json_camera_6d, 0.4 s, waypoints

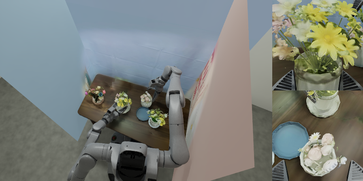R 126 41 1425, -38 57 73, -29 -82 49, 119. L -125 128 1466, 53 -51 68, 82 49 -28, 86. Camera 1384, 2 -52 -85
{"right": {"position": [0.126, 0.041, 1.425], "rotation": [-0.879, 0.021, -0.477, -0.286, -0.823, 0.490], "gripper": 0.119}, "left": {"position": [-0.125, 0.128, 1.466], "rotation": [0.193, -0.708, -0.679, 0.824, 0.493, -0.280], "gripper": 0.086}}

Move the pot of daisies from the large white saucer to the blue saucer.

{"right": {"position": [0.126, 0.041, 1.425], "rotation": [-0.879, 0.023, -0.476, -0.287, -0.823, 0.490], "gripper": 0.118}, "left": {"position": [-0.125, 0.120, 1.450], "rotation": [0.194, -0.709, -0.678, 0.824, 0.493, -0.280], "gripper": 0.081}}
